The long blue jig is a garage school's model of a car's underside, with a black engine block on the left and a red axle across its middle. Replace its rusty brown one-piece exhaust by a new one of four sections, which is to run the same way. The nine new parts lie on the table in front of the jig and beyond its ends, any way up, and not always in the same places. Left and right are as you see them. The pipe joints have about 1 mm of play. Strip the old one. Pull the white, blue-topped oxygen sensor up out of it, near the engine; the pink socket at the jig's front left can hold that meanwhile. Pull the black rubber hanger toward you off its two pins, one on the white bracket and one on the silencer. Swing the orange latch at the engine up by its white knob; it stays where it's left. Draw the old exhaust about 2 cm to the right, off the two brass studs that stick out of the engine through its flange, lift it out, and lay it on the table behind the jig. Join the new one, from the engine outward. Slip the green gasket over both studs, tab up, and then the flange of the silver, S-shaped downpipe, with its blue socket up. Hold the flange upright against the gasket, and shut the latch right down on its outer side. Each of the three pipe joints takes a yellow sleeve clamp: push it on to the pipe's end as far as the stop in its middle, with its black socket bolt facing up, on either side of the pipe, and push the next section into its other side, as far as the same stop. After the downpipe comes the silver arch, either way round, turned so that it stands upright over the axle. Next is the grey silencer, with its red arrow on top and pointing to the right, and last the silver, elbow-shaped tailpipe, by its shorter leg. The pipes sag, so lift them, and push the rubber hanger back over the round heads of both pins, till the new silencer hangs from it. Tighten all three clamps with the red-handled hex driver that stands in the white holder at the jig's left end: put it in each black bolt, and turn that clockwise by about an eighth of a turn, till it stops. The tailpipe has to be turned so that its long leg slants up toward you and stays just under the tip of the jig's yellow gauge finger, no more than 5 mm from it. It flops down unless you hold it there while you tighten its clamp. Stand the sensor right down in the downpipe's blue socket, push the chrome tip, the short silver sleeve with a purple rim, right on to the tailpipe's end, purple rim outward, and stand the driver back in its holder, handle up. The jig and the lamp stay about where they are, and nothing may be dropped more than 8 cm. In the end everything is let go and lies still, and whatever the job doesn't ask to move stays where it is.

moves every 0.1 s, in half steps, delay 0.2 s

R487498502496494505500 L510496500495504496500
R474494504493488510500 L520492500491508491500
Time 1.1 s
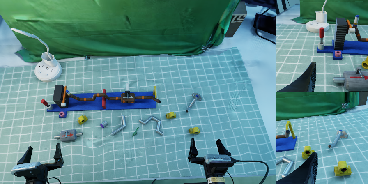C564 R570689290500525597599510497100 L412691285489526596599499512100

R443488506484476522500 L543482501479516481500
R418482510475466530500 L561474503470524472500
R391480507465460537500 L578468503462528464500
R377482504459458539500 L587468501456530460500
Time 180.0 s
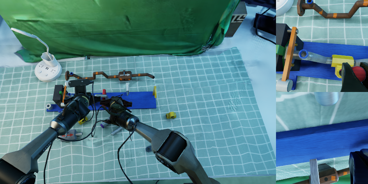C564 R477719347490577563401485503000 L444696340487581557599509509017

R487496495 L504496499499552498490
R487496495 L506494501499554498490
R487498495 L506494501497554500490
R487496495 L504496499497554500490
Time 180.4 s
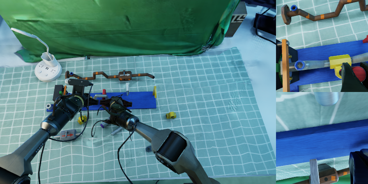C564 R477719347490577563401485503000 L445696341503583556598508482017

R487496495 L504496499498558501490
R487496495 L506496498498558501490
R486496498 L506496498498558501490
R486496498 L506496498498552501490
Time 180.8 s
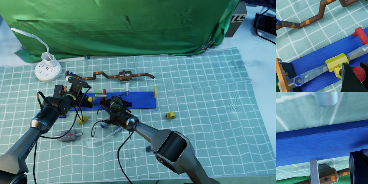C564 R477719347490577563401485503000 L445696341520584551589506455017

R486496498 L506496498498546501490
R486496498 L504496499498536501490
R486496498 L504496499500526500490
R486496498 L504496499500516500490
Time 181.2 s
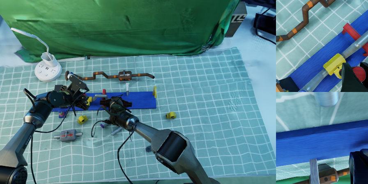C564 R477719347490577563401485503000 L446696340531585543575505434017

R486496498 L503496500500510500490
R486496498 L503496500500506500490
R486496498 L501496502
R486496498 L501496502
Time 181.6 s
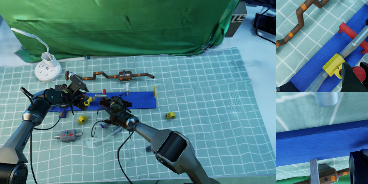C564 R477719347490577563401485503000 L446696340533585541572505431017

R486496498 L501496502
R485496496 L501496502
R486496498
R486496498
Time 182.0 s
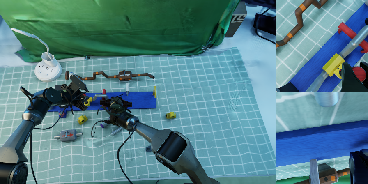C564 R477719347490577563401485503000 L446696340534585540571505429017

R486496498
R486496498
R486496498
R486496498
R486496498 L503498500502506499490
R486496498 L503498500500512500490
R486496498 L503498500500518500490
R488496497 L503498500500518500490
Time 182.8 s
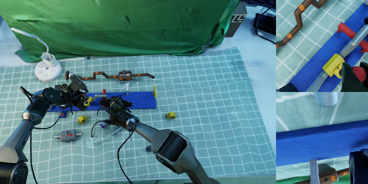C564 R477719347490577563401485503000 L446696340535585539568505427017

R486496498 L503498500500512500490
R486496498 L503498500500506500490
R486496498
R486496498
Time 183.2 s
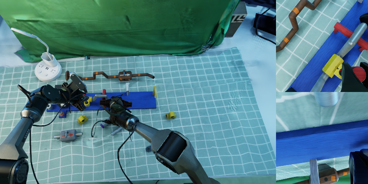C564 R477719347490577563401485503000 L446696340538586535563504423017

R486496498 L501496502503494500490
R486496498 L502496503504486499490
R486496498 L500496503504470499490
R486496498 L498496504504458499490
R486496498 L496496505504458499490
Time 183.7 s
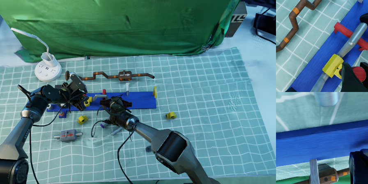C564 R477719347490577563401485503000 L446696340536585537566505425017

R486496498 L496498505503464498490
R486496498 L498498504503476498490
R486496498 L497496502503484498490
R486496498 L498496501503490498490
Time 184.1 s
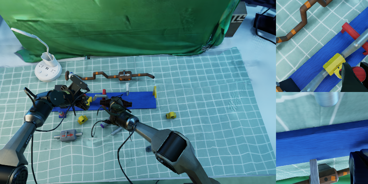C564 R477719347490577563401485503000 L446696341528585544578506438017

R486496498 L498498501503492498490
R486496498 L498496501503494498490
R486496498 L498496501503494498490
R486496498
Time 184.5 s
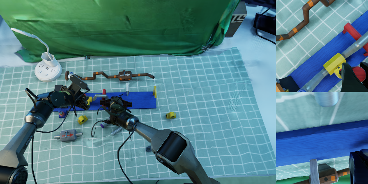C564 R477719347490577563401485503000 L446696340528585545579506439017

R486496498
R486496498
R486496498
R486496498
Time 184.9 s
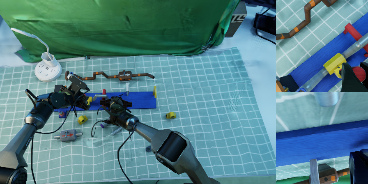C564 R477719347490577563401485503000 L445696340527585546580506441017

R486496498
R486496498
R486496498 L500498503500502500490
R486496498 L500500503500506500490
R486496498 L500500503498514501490
R486496498 L501500502498522501490
R486496498 L503502500497526500490
R486496498 L503504500496528498490
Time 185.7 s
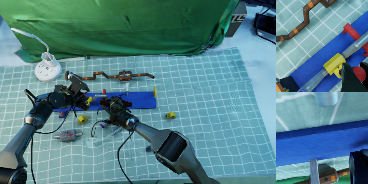C564 R477719347490577563401485503000 L446695340529585545577507436017

R488496497 L501506502494530499490
R486496498 L501506502494532499490
R486496498 L503504500494532499490
R488496497 L503504500497532500490
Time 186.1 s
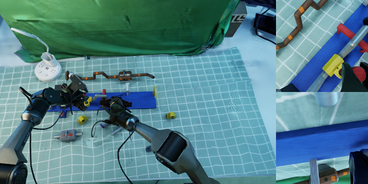C564 R477719347490577563401485503000 L446695340536585538567505425017

R486496498 L504506499498526501490
R486496498 L503506498498522501490
R486496498 L503506500500516500490
R486496498 L503504500500514500490
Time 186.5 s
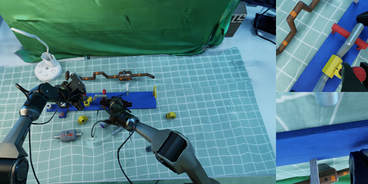C564 R477719347490577563401485503000 L446695340540585533558504419017

R486496498 L503504500500510500490
R488496497 L503504500500510500490
R488496497 L503504500501500502490
R486496498 L503504500501492502490
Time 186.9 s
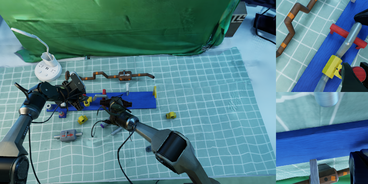C564 R477719347490577563401485503000 L446695340542585531555504417017

R486496498 L500504503503476500490
R486496498 L498504504503460500490
R488496497 L496504505503450498490
R486496498 L495502506503444498490
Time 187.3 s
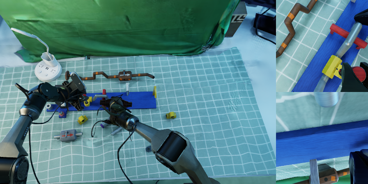C564 R477719347490577563401486503000 L446695340539585535560506420017

R486496498 L495502506502452496490
R488496497 L495502506502462496490
R488496497 L495504503502474496490
R488496497 L495504503500482497490
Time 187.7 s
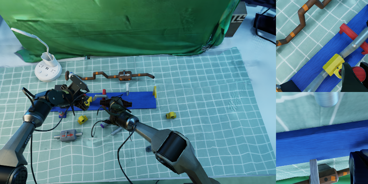C564 R477719347490577563401486503000 L446695340530585544576507435017

R488496497 L495504503500488497490
R488496497 L497504502500490497490
R488496497 L497504502500490497490
R488496497 L497504502500490497490
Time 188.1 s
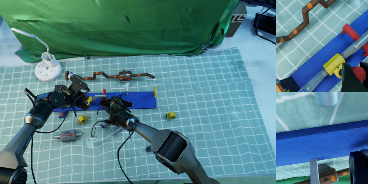C564 R477719347490577563401486503000 L446695340528585545578507438017

R488496497 L497504502500492497490
R488496497 L497502502
R488496497 L498502504
R488496497 L500502503
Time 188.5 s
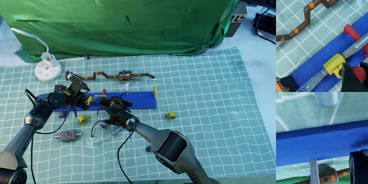C564 R477719347490577563401486503000 L446695340528584546580507440017

R488496497
R488496497
R488496497
R488496497
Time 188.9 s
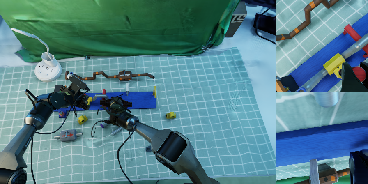C564 R477719347490577563401486503000 L446695340527584546580506441017

R488496497
R488496497
R488496497
R488496497 L498502501500496500490
R488496497 L498502501501490502490
R488496497 L498502504503478500490
R488496497 L498502504503468500490
R488496497 L498502504502460499490
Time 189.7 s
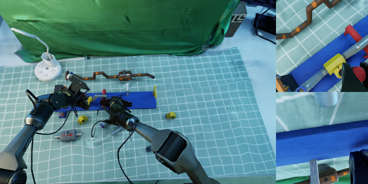C564 R477719347490577563401486503000 L445695341525584548584506446017

R488496497 L497502502502456499490
R488496497 L497502502503452500490
R488496497 L496504501503452500490
R488496497 L496504501503450500490
